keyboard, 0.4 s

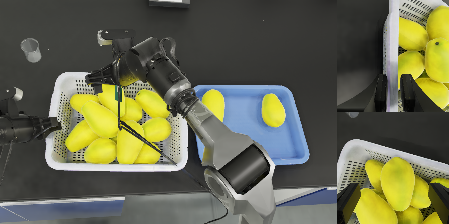R -20 680 398, -28 91 30, 91 15 38, 78. L -168 754 296, 51 75 41, 82 -57 2, 15. Camera 859, 14 89 43, 99 -16 0

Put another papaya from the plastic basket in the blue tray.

R> a9 f54 w2 k1 e1 l2 z5 L> x15
